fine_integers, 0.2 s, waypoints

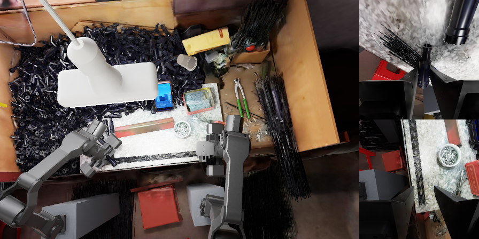R 219 -315 130, 10 31 -94, 99 -13 6, 34. L 231 85 21, -26 -24 -94, 69 -72 0, 16. Camera 133 -200 1006, 24 -3 -97, -11 -99 0
21866,-31517,12999,-21971,-19546,-4282,3414,23052,8494,2063,27538,11073,-5019,1647

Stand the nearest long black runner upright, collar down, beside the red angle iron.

21863,-31518,12994,-21977,-19534,-4284,3564,23063,8496,2063,27540,11072,-5010,1140
